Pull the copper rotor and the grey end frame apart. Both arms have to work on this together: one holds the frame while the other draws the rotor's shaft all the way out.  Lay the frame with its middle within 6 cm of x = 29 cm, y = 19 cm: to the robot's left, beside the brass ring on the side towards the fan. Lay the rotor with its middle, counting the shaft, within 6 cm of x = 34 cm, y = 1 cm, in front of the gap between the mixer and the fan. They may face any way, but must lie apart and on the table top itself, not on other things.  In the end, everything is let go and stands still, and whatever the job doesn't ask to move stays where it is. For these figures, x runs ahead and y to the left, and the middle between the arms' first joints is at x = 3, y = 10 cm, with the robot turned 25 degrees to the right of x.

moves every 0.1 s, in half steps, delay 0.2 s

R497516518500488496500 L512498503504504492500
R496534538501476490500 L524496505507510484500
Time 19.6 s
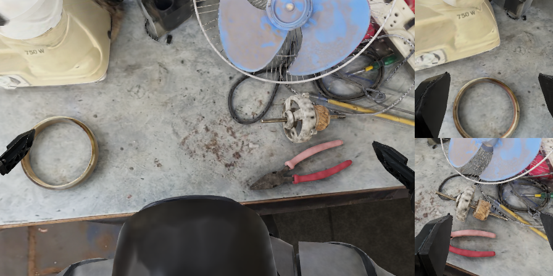C579 R569608278458552575590510543080e582607212 L423620283521560577597498475080e422610212

R495554560503462482500 L542494510513516473500
R492568568503450476500 L551494513516520465500
R491574564503444474500 L557494515518522461500e505522490
R491574556503444474500 L559494515516522461500e506520492
R490570542503444474500 L559488515518522461500
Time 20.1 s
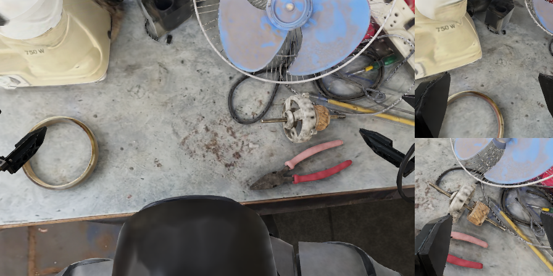C579 R566618289444556561575501567080e584606217 L432620286540546579592483464080e423614213

R490568530503444474500 L561486515520524459500
R489564515503442474500 L559488513520524461500
R490560507503442474500 L561490511518524459500
R488556493501442474500 L561490511518524461500
R489554483501442474500 L563490511518526461500
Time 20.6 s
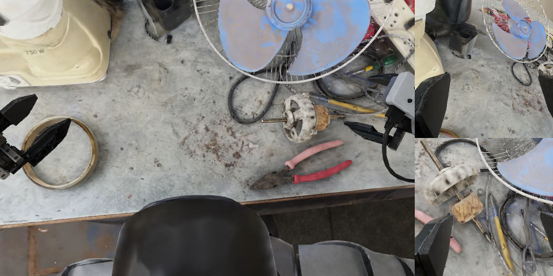C579 R563631296434564540544490589080e585605228 L444618290559523577579466450080e424620213

R489544475501448478500 L558492509516524467500
R491534474501454480500 L552492505514522471500
R493522476501466486500e499488510 L540494502511516479500
R493512484503474488500e500480508 L532494500509514484500
R494502492504484494500 L522494497506510492500
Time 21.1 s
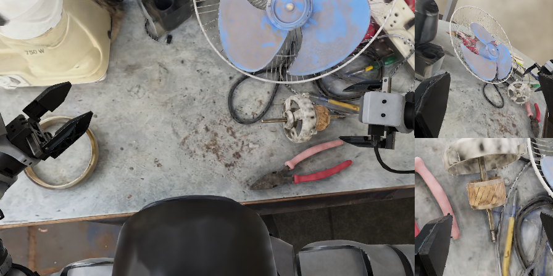C579 R560642291436575514505486599080e585607235 L457616294572495569559454434080e427629217

R490494499504492500500 L514496497504506498500
R494488504504496502500 L510496497
R494490506 L508496496
R494488506 L508496496
R494488506 L508496496
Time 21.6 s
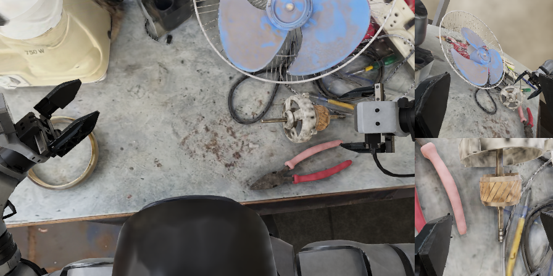C579 R559644289437577509498486599080e585605236 L459616294574491567556453432080e428631218

R496490504 L506496498
R498492504 L504496498
R500494504
R500498502
hold
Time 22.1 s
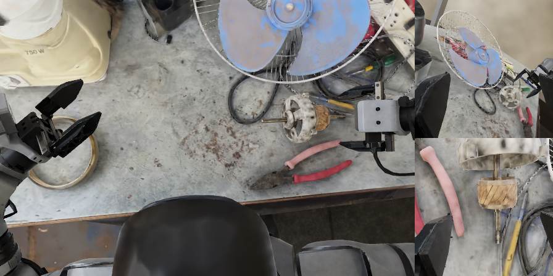C579 R559642289436576510498485599080e585605236 L460615294575491566555454431080e428631218

hold
hold
R488518507500500500490
R475536515500500498490
R465556514500500498494
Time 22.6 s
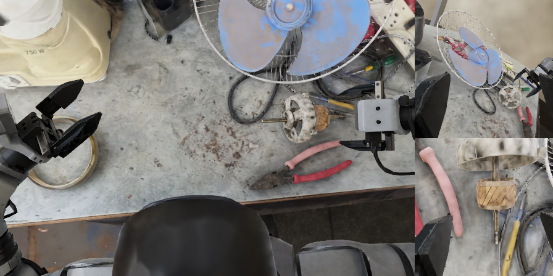C579 R558642290436576511498484599077e584607237 L460615294575490566555454430080e428631218

R462566508
R466558504
R472548504
R482536501
R486526499
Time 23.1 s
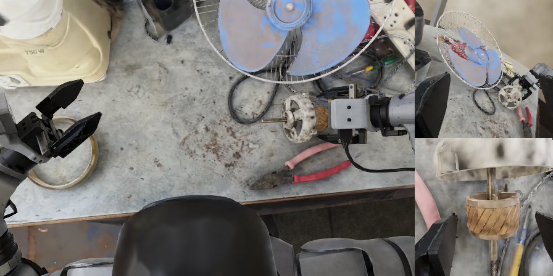C579 R551652293436576512498483599071e583612239 L460615294575490566555454430080e428631218

R490516497
R492508500
R494504500
R496504500
R496504498
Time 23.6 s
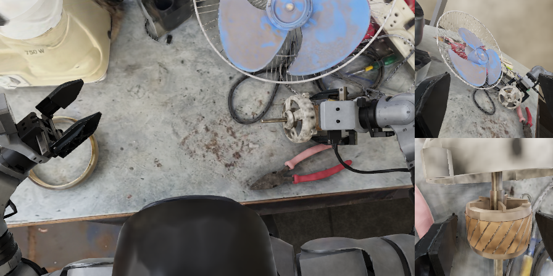C579 R549655293437576511498484599071e583614240 L460615294575490566555454430080e428631218

R496504498
R498502500
R498502500
hold
hold
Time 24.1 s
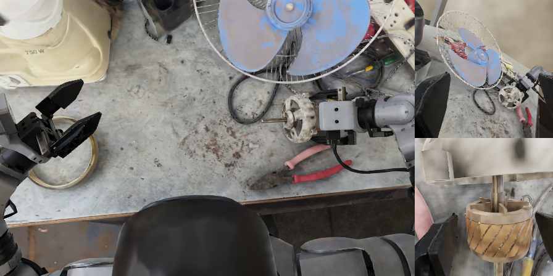C579 R549656293437577511497484599071e583614240 L460615294575490566555454430080e428631218

hold
hold
R500500500498500500460
R500500500498500500460
R500500500500500500474
R500500500500500500482
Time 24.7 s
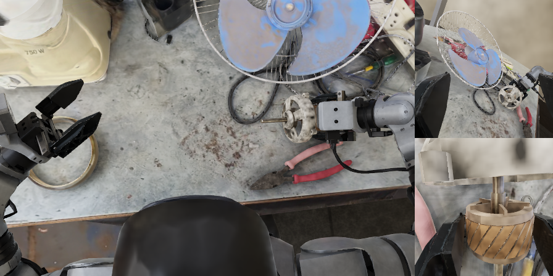C579 R549656293437577511497484599054e583614240 L460615294575490566555454430080e428631218

R500500500500500500482
R500500500500500500482
R492478500
R482454501
R448432505504498508490
R415416515511498517490
R401428515511498517490
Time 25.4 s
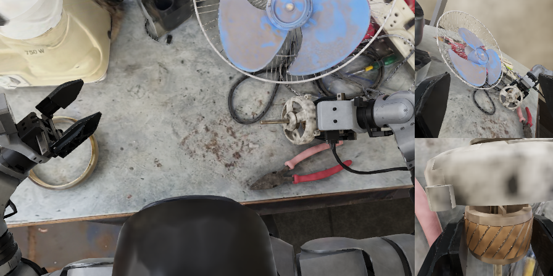C579 R548653292438578509497487599050e583612240 L460615294575490566555454430080e428631218

R405442513511498515490
R417458510507500510490
R420470506505498510490
R416472505505498510490
R418476506505498510490
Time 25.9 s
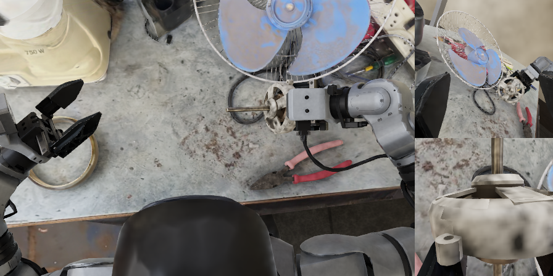C579 R528641295431571513498480598050e582611246 L460615294575490566555454430080e428631218

R418478504504500508490
R418480504504500508490
R420480504506498508490
R420482504506498506490
R418482504506500506490
